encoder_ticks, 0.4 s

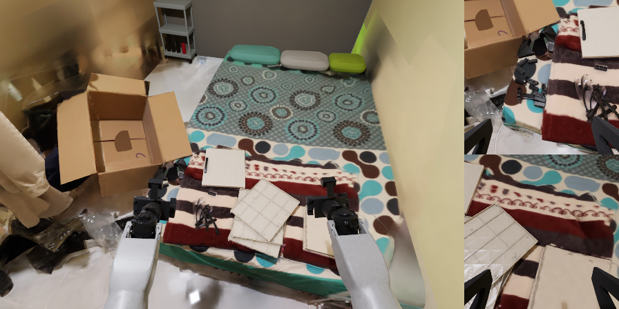R joints 7 -8 -1 97 1 -39 0, 589 -293 368, 78 -9 -62, 0 -99 14, 89. L joints -6 10 1 -97 0 40 1, 591 306 371, 77 10 -63, -1 -99 -17, 89. Torso joints -310. Base. Camera 159 63 1110, 66 -3 -75, -3 -100 1
2123,1961,2038,3150,2056,1600,2046,89,1978,2158,2057,947,2043,2506,2056,89,-310,0,0,2048

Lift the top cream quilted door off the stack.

2123,1961,2038,3150,2056,1600,2046,89,1978,2159,2057,947,2043,2506,2056,89,-310,21,-2,2048
